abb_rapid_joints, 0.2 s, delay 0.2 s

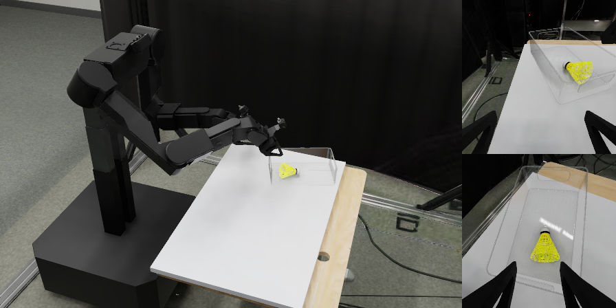R joints -54 2 66 -68 -56 -25 46, 577 112 135, 54 45 -71, 53 -84 -13, 48. L joints -3 -4 2 105 4 1 -32, 449 234 94, 94 3 -35, 3 -100 1, 99. Camera 955 -1466 1218, -28 78 -56, 94 34 0
T_ROB_R: MoveAbsJ [-54.1,2.0,66.4,-67.7,-55.6,-24.5,46.0], vmax, fine, tool0;
T_ROB_R: g_MoveTo 48.4;
T_ROB_L: MoveAbsJ [-3.3,-3.8,1.8,104.5,4.3,1.2,-31.8], vmax, fine, tool0;
T_ROB_L: g_MoveTo 99.3;

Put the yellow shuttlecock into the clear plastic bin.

T_ROB_R: MoveAbsJ [-53.9,2.4,66.4,-67.7,-55.5,-24.6,46.0], vmax, fine, tool0;
T_ROB_R: g_MoveTo 50.0;
